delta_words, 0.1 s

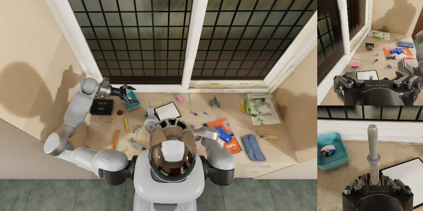R -78 1215 656, -5 72 69, 100 1 6, 36. L -156 965 642, 85 51 14, 21 -8 -97, 102. Camera 1309, -2 86 50, 100 2 0

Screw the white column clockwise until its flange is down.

R right 1 up 3 tipaway 1 ccw 4 open 1 L right 0 tipaway 0
